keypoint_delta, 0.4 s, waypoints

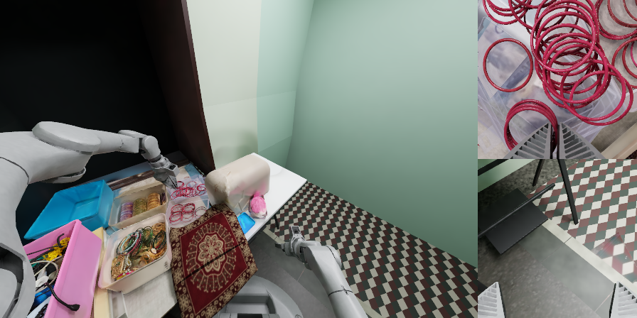R 267 850 377, 3 88 48, 100 -2 -1, 119. L -402 587 589, 5 98 17, -30 18 -94, 6. Base. Camera 651, -1 55 84, 100 2 0

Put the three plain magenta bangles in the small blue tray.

R500500500 L504500500501500503498501495 B500500500
